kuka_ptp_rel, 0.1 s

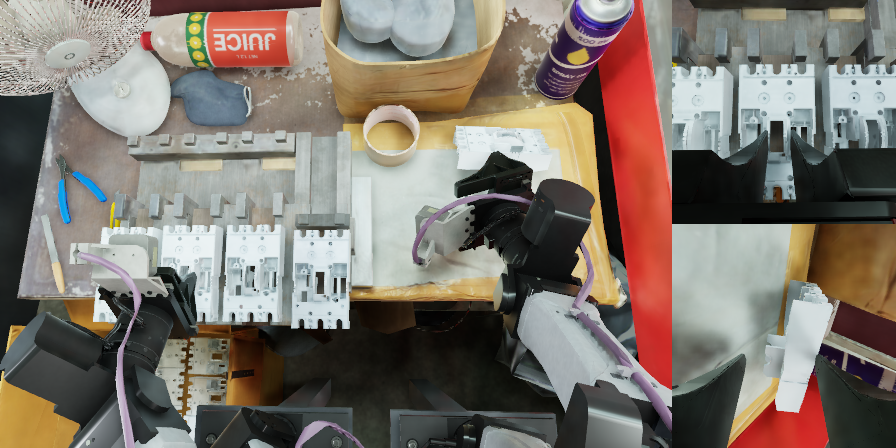R joints -12 89 26 23 -26 -105, 373 -176 49, 77 28 -58, 57 12 81, 63. L joints 52 50 28 -26 42 34, 214 253 117, 84 -2 -55, 0 -100 3, 20. Camera 144 8 706, 23 7 -97, 1 -100 -7

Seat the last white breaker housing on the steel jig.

R: PTP_REL {A1 0.43, A2 -0.74, A3 0.71, A4 -0.77, A5 0.16, A6 1.80}
R: GRIP(71.8)
L: GRIP(0.0)
